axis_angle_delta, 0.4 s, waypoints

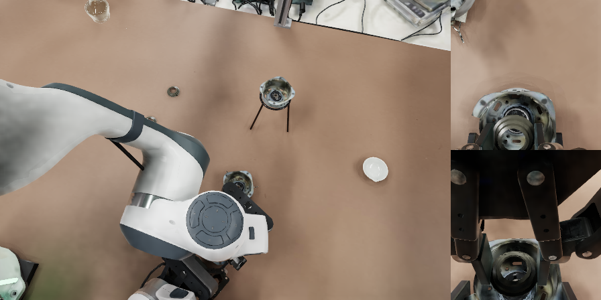R 191 35 25, 66 -38 -66, -50 -87 0, 77. L 202 29 51, 0 0 -100, -50 -87 0, 39. Camera 147 1 757, 38 9 -92, 25 -97 0

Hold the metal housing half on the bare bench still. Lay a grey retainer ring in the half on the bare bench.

right position: 0.0 0.0 0.0; gripper: 6.4
left position: 0.1 0.0 -1.0; rotation: 0.14 -0.02 0.99 0.2; gripper: 0.0
